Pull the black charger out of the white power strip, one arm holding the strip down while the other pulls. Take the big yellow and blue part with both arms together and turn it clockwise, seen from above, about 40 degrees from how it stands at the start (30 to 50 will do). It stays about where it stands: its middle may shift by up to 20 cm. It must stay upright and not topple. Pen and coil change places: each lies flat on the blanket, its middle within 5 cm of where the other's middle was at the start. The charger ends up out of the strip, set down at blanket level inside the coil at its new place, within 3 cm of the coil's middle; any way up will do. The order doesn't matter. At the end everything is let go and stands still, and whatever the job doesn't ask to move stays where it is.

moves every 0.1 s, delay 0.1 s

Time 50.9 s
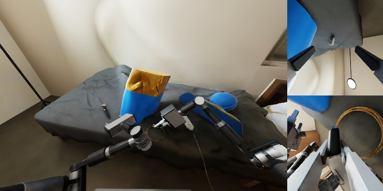C535 R520630348424563486563578504018e632621301 L450623357444553563426501433081e423635292 E500536

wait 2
R500500500518485504490
R500500500536471507490
R500500500540467507490
R500500500541467507490
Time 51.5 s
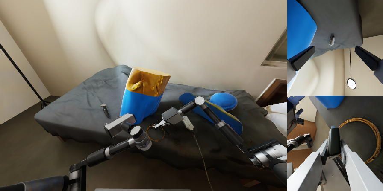C535 R520630348424563486546569556018e632622300 L450623357444553563426501433081e423635292 E500536

R500500500540467507490e496505498
R501500500540467507490e494505497
R499499500540467508490
R500500500540467507490
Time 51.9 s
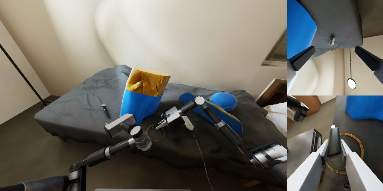C535 R520630349423563486499520598018e631622300 L450623357444553563426501433081e423635292 E500536

R501506500523482504490
R501511501504497501490
R502513501e495510493
R502513501e494510492
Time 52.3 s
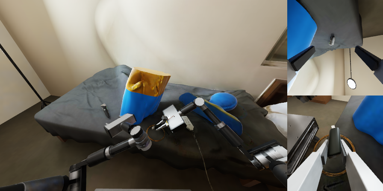C535 R521634350424563487483500599018e632623299 L450623357444553563426501433081e423635292 E500536

R501512500
R501512500
R501512501
R502512501
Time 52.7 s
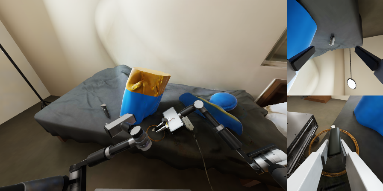C535 R521639349423563487483500598018e631626297 L450623357444553563426501433081e423635292 E500536

R501508500500500500526
R500503500500500500526
R500500500500500500514
hold
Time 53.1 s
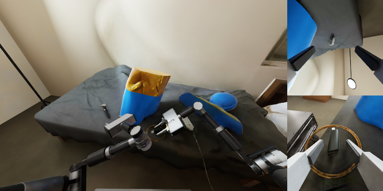C535 R521640349423563486483500598044e631627296 L450623357444553563426501433081e423635292 E500536

hold
hold
R500481500
R500462500
R500459501501500501538
